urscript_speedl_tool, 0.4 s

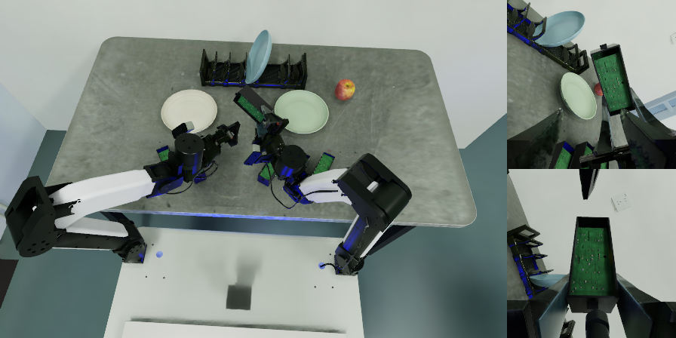R 35 695 537, -37 -14 92, 40 -92 2, 40. L -50 694 485, 52 25 82, 62 -77 -16, 58. Camera 920, 2 89 46, 100 -2 0

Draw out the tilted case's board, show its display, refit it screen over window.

speedl(in_tool([0.033, 0.042, 0.006, -0.21, 0.27, -0.44]), a=5) # right
rq_move(255) # right
speedl(in_tool([0.013, 0.055, 0.022, -0.42, 0.21, -0.43]), a=5) # left
rq_move(84) # left
